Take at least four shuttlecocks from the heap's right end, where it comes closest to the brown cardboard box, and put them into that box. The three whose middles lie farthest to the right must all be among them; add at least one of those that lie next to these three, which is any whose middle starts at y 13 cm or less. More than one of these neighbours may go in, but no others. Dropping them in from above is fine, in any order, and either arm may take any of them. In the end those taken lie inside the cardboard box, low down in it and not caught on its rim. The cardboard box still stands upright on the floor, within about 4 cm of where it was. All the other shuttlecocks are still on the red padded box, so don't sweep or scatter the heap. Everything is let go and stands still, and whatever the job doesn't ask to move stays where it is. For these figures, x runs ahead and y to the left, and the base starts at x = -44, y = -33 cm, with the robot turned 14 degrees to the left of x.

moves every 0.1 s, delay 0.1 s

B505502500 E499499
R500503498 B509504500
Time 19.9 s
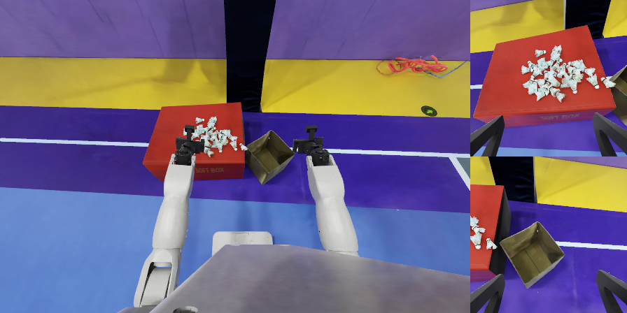C563 R587676364509560580599487499090e577649213 L441678366493560580599515497089e447649215 E500564

R499503498 B514506500
R499503498 B517507500
B518508500
B518508500
B518508500
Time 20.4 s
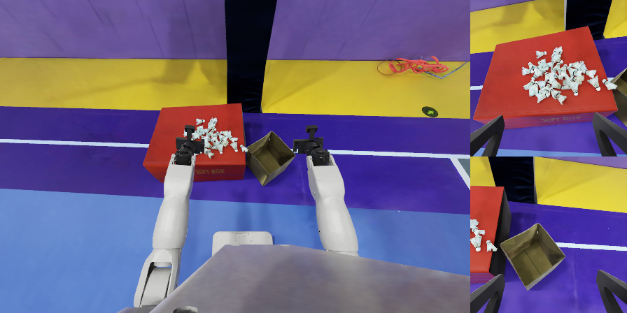C563 R587676364509560580599487499090e577649212 L441678366493560580599515497089e447649214 E500564

B518508500
B518508500
B518508500
B518509500
B518509500
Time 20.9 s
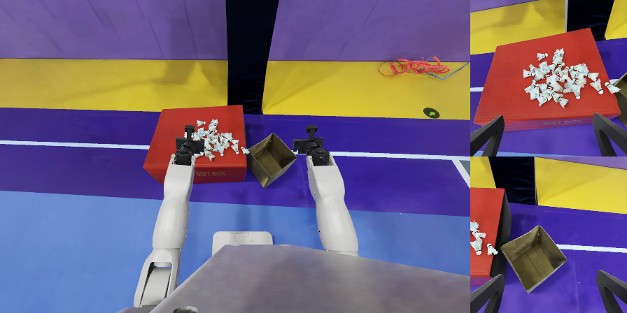C563 R587676364509560580599487499090e577649212 L441678366493560580599515497089e447649214 E500564

B518509500
B518508500
B518508500
B518508500
B518508500
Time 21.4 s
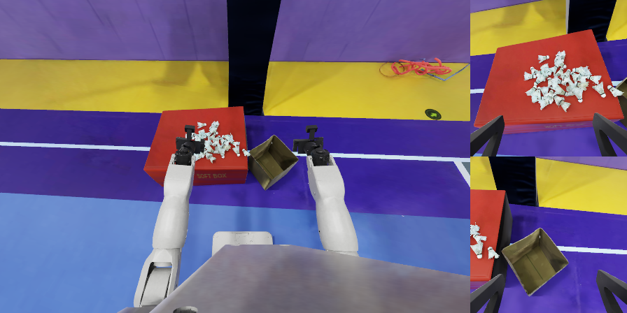C563 R587676364509560580599487499090e577649212 L441678366493560580599515497089e447649214 E500564

B518508500
B518508500
B518508500
B518508500
B518508500
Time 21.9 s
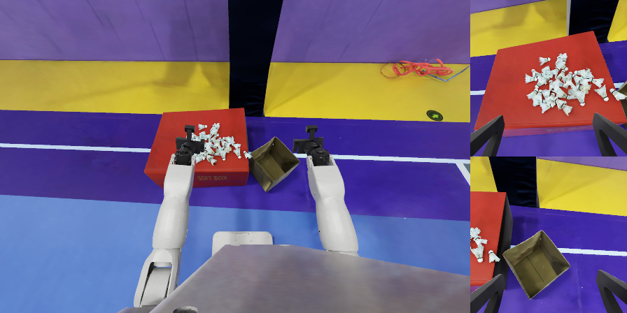C563 R587676364509560580599487499090e577649212 L441678366493560580599515497089e447649214 E500564

B518508500
B518508500
B518509500
B518509500
B518509500
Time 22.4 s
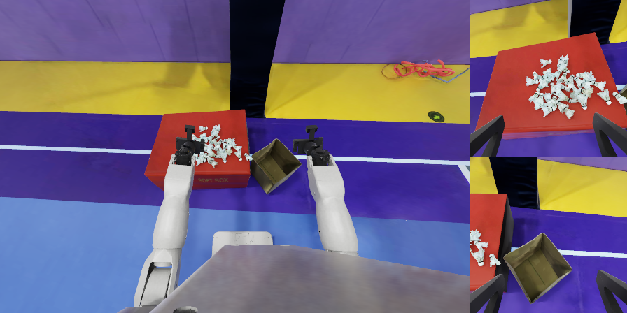C563 R587676364509560580599487499090e577649212 L441678366493560580599515497089e447649214 E500564

B518508500
B518508500
B518508500
B518508500
B518508500
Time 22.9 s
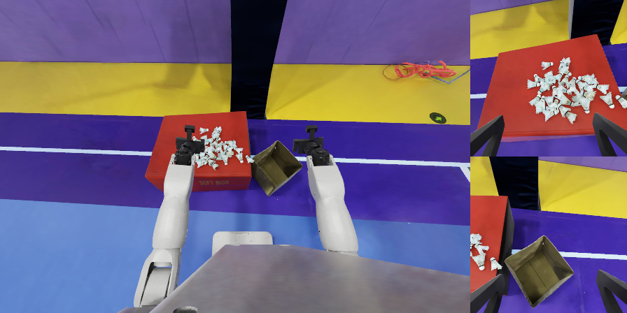C563 R587676364509560580599487499090e577649212 L441678366493560580599515497089e447649214 E500564

B518508500
B518508500
B518508500
B518508500
B518508500
